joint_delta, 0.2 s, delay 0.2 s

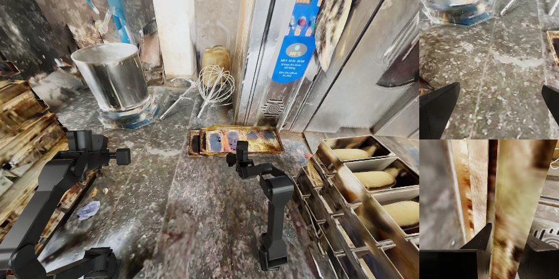R joints 8 117 57 34 19 -87, 522 -292 69, 88 -21 -43, 44 0 90, 13. L joints 0 69 73 -44 -1 1, 350 308 290, 76 1 -65, 0 -100 -1, 85. Camera -89 -58 811, 70 -4 -72, -5 -100 1

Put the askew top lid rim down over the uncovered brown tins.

R502487465590505489487
